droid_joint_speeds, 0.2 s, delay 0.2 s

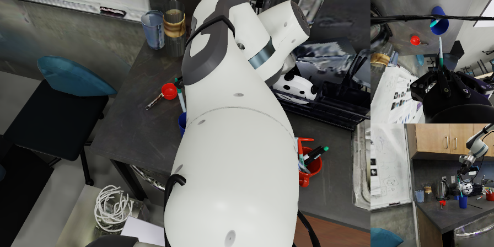R joints 14 -20 -14 -134 40 108 -103, 437 148 274, -4 67 -74, -100 2 7, 12. Camera 14 -17 836, 47 17 -86, 31 -95 -2

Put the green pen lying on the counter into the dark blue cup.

[0.00, 0.00, 0.00, 0.00, 0.00, 0.00, 0.01, 1.00]
